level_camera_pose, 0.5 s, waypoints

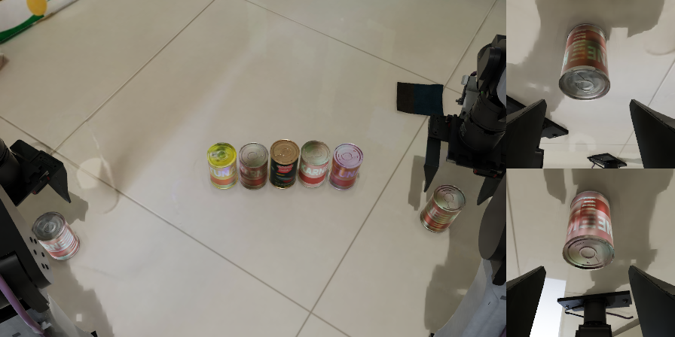R 330 700 408, -1 100 -1, 96 1 -28, 83. L -333 696 356, 1 100 -1, 53 0 85, 84. Camera 806, 0 84 54, 100 0 0
R582675352499600499596501472083 L417674339501600499553500585084

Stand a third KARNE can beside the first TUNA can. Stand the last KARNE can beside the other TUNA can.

R583687351499600498599500488076 L417687337501600498548501588076
